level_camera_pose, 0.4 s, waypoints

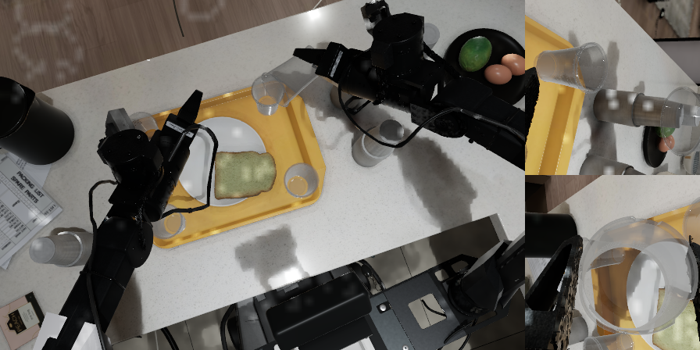R 76 595 289, -69 54 49, 63 78 3, 51. L -120 619 212, 22 47 85, 44 -83 35, 86. Camera 865, 0 99 17, 100 0 0
R519649322431554549563578503051 L470655303522547585544417535086

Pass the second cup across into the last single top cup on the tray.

R511650319422543545544589491049 L477651303527538589523408532087
